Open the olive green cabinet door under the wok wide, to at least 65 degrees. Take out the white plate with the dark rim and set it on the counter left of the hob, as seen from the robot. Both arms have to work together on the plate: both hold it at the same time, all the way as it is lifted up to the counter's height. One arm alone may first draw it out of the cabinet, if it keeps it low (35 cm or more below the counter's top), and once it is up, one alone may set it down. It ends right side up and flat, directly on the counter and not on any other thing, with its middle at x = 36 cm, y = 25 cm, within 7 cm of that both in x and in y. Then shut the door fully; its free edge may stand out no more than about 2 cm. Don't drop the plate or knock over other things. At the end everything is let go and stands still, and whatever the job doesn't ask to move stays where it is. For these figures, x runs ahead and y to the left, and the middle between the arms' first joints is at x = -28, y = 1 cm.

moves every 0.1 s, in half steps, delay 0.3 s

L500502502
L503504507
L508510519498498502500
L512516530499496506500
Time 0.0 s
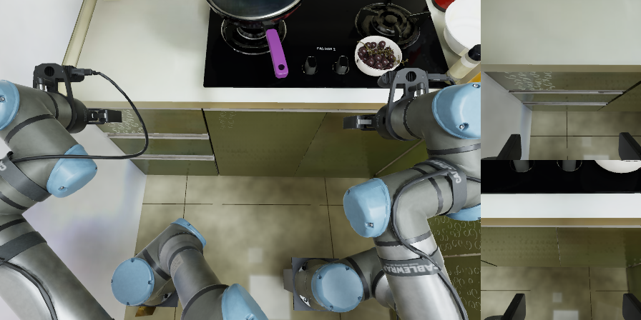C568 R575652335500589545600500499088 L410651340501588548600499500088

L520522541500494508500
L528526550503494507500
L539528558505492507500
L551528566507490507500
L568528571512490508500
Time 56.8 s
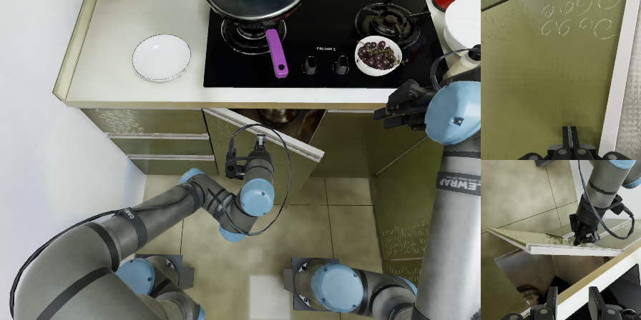C568 R571627324447583517421444525032 L513702348506562578505422562000

L521504527506498499500
L519504527506498499500
L521504527508498500500
L516504521506500501500
L514502522506500501500
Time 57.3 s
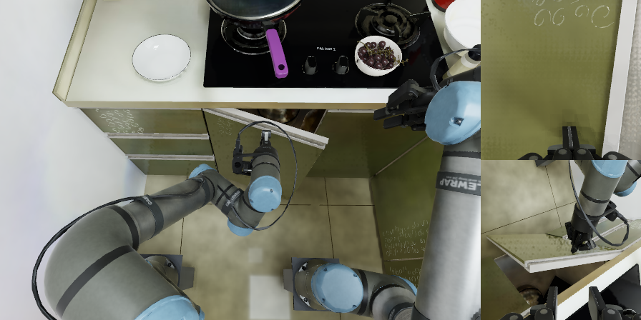C568 R571627324447583517421444525032 L517702354505558581503419558000

L513502526506498499500
L514504530508498499500
L514504530508498499500
L514504530506498501500
L514504532506498501500
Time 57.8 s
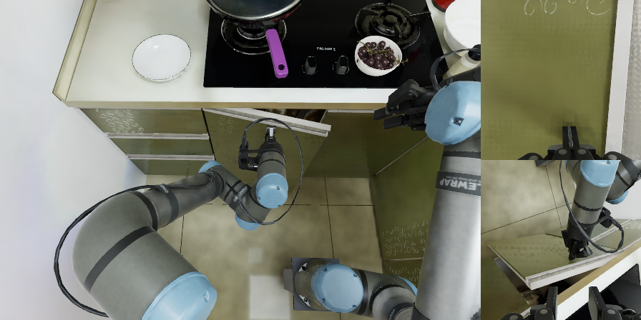C568 R571627324447583517421444525032 L521703360504554584502416554000

L516504530506498501500
L513504524506498501500
L510502522506498499500
L506504521
L506504519504500499500
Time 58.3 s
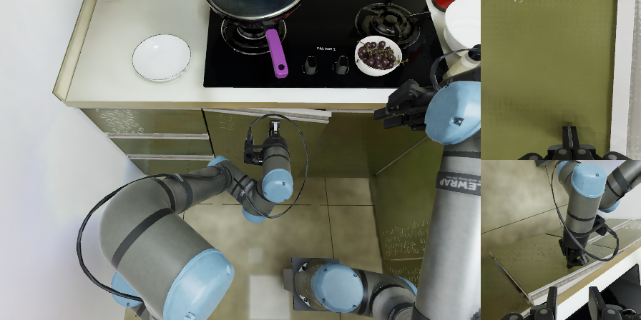C568 R571627324447583517421444525032 L524704366503549587502413549000

L503504518
L505502515504500501500
L503500514
L502500510
L499500506
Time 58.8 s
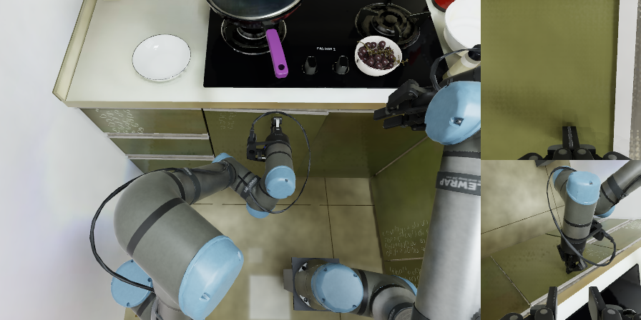C568 R571627324447583517421444525032 L526704371502547588501411547000

L499488482
L498474458
L497448427494498499540
L498434415486498501540
L498418411473500499540
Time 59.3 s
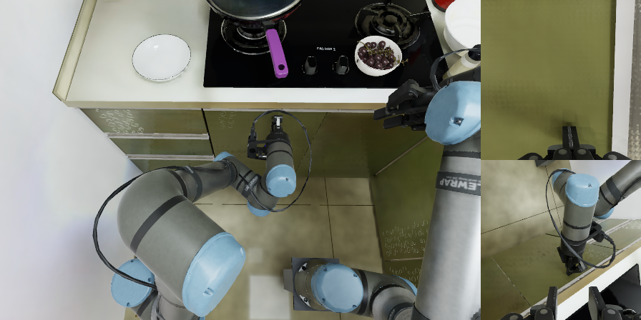C568 R571627324447583517421444525032 L526703370502546589501411546000

L498414413465500500531
L498440447475500499519
L500472478490500500506
hold
hold
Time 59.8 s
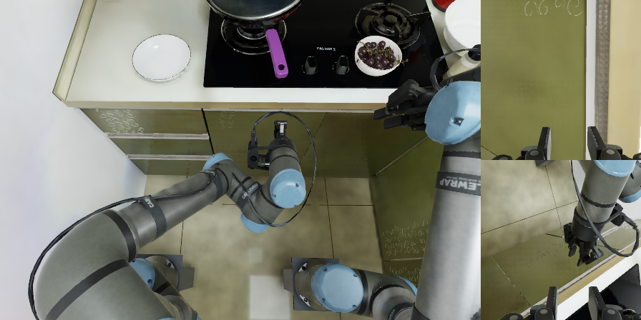C568 R571627324447583517421444525032 L526686351501561579501421561043

hold
hold
hold
hold
hold
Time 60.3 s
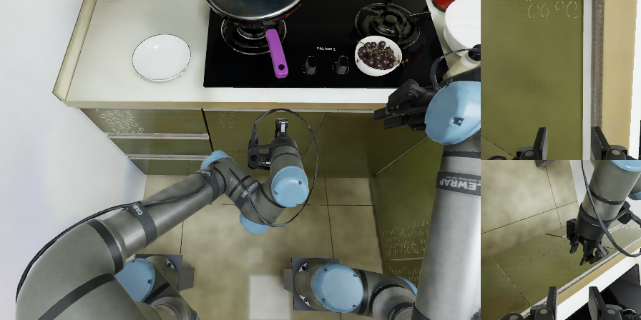C568 R571627324447583517421444525032 L526686351502561579501421561044

hold
hold
hold
hold
hold
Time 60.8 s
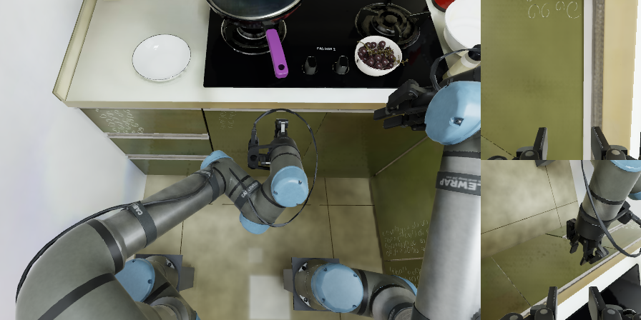C568 R571627324447583517421444525032 L526686351502562579501421562044

hold
hold
hold
hold
hold
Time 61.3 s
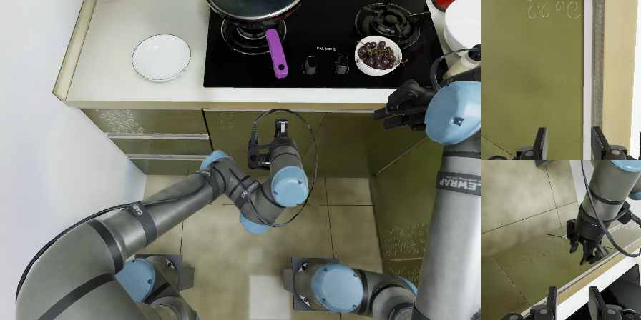C568 R571627324447583517421444525032 L526686351502562579501421562044

done
